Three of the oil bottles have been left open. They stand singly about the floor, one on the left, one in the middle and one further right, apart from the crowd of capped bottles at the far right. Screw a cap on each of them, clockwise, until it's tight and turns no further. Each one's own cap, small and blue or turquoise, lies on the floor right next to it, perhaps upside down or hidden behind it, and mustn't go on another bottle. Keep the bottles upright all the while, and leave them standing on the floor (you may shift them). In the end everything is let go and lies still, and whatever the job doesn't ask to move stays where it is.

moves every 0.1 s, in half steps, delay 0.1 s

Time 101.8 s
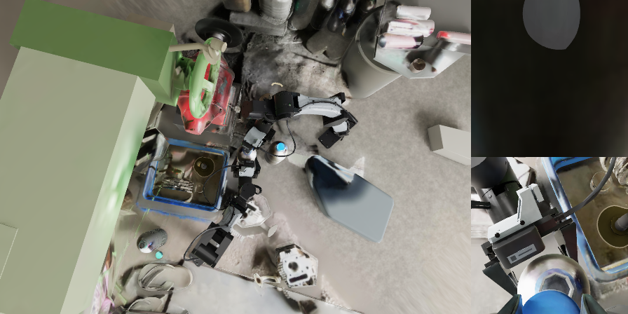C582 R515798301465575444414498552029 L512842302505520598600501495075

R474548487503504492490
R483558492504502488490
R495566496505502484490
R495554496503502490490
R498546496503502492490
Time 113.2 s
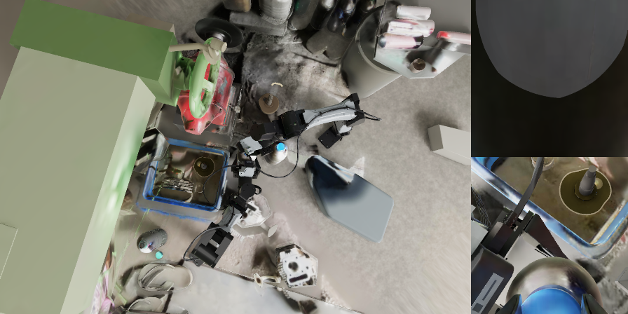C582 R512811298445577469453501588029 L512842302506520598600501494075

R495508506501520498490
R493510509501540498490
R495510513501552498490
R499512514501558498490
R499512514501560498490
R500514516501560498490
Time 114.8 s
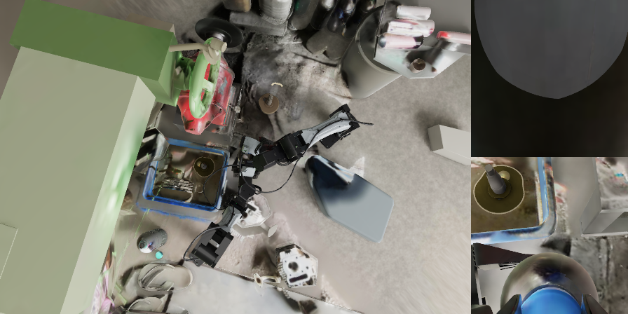C582 R513811300443580520531498595029 L513842302508520598600502492074

R485500506501546511490 L493502499498496496490
R485500506500534513490 L494502498498496496490
R487500507500528513490 L494502498498496496490
R485502509501524511490 L494502498498494496490
R485502509501522511490 L493500499498494496490
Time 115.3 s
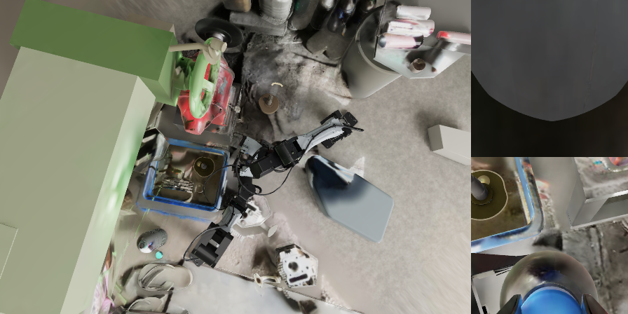C582 R513811299447580528544497590029 L513842302508520598600502491074

R485502509501522511490 L493500499498494496490
R485502509501522511490 L492500501500494497490
R485502509501522511490 L492500501500494497490
R485502509501522511490 L492502501498494496490
R485502509501522511490 L492500501498494496490
R487502510500520510490 L493500499500494497490
R487502510500520510490 L493500499500494497490
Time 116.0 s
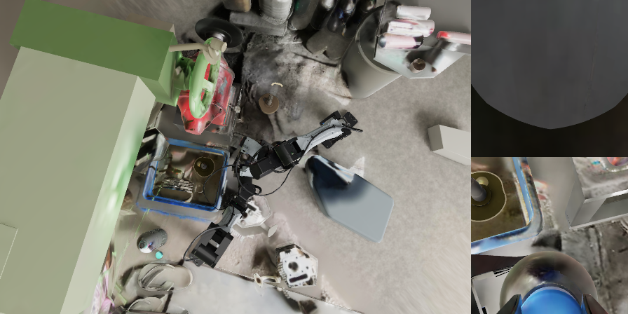C582 R513811299448580529545497589029 L513842302508520598600502491074

R488502509500520510490 L493502499500494497490
R487502507500518510490 L492500501500494497490
R487502507500518510490 L492502501500494497490
R488502509500518510490 L493502499500494497490
R487502507500518510490 L493502499500494497490
R488502509500518510490 L492502501500494497490
R488502509500518510490 L492502501500494497490
R487502507500518510490 L492502501500494497490
R488502509500518510490 L493502499500494497490
R487502507500518510490 L493502499500494497490
R488502509500518510490 L492502501500494497490
R487502507500518510490 L492502501500494497490
R487502507500518510490 L492502501500494497490
R487502507500518510540 L492502501500494497490
R487502507500518510540 L493502499500494497490
R488500506501514508533 L493502499
R494494501499504507505 L493502499
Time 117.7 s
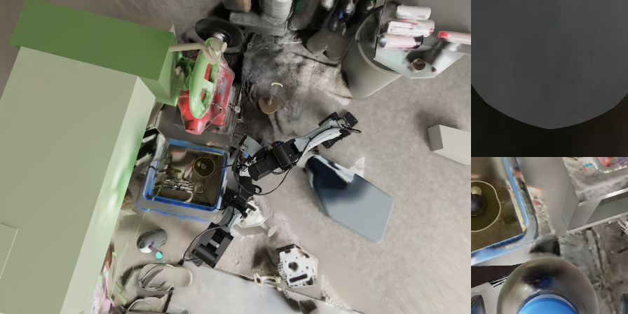C582 R511812300448578534552497585067 L513842302507520598600501492074

R500486500 L496502499
R504488501 L496502499
R510492500 L496502499
R510492500500494497500 L496502499
R506488492501460496500 L496502499
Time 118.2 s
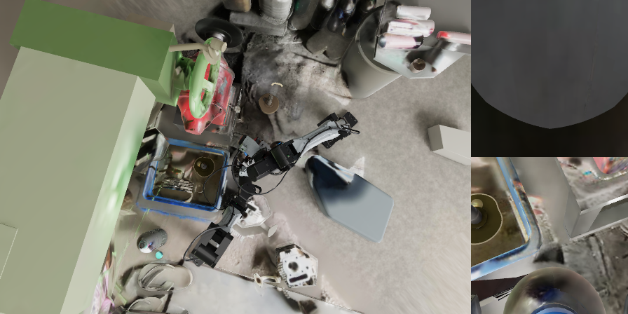C582 R510812300446577535555500584070 L513842302507520598600501493074

R502486481501426496500 L496502499
R518484484505402491500
R533474493507392491500
R534476499507396491500
R532486497508402493500
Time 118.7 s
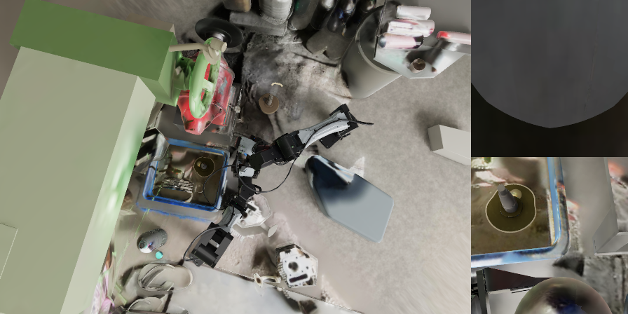C582 R507812299436576513522502598070 L512842302506520598600500494074

R526496490505426494500
R526496483504446495500
R524490479501464498500
R522484484499474502500
R520482490499480502500
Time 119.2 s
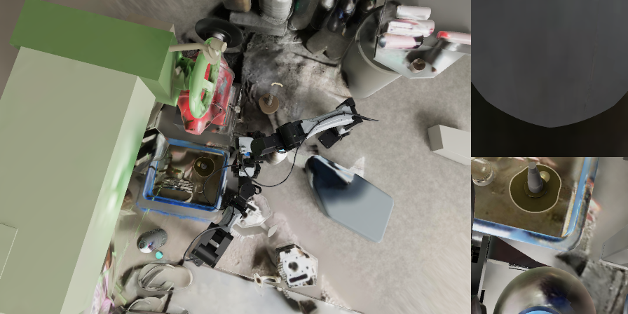C582 R509813300438579496493500600070 L512842302506520598600500494074

R521482493499482502500
R519480495498484503500
R519480495498484503500
R519480495498484503500
R519480495498486503500
R519480495498486503500
R519480495498486503500
R519480495498486503500
R519480495498486503500
R521480496498486503500
